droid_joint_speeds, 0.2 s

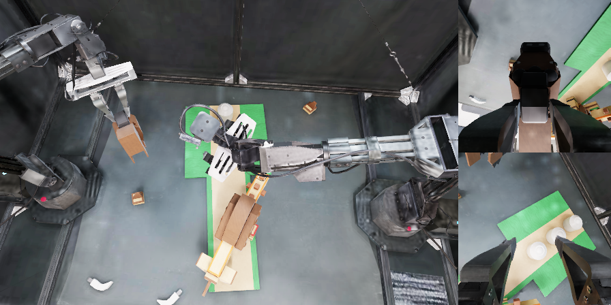R joints 4 8 4 -42 50 43, 84 38 208, 48 52 -70, 86 -44 27, 50. L joints 55 -20 24 -22 93 -66, 133 274 224, -34 -22 -91, 51 -86 2, 27. Camera -260 -17 867, 44 2 -90, 8 -100 1

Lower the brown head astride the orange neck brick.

[0.00, 0.11, -0.26, 0.16, 0.25, -0.89, 0.11, -0.50, 0.32, -0.38, 0.21, -0.18, -0.49, 1.00]
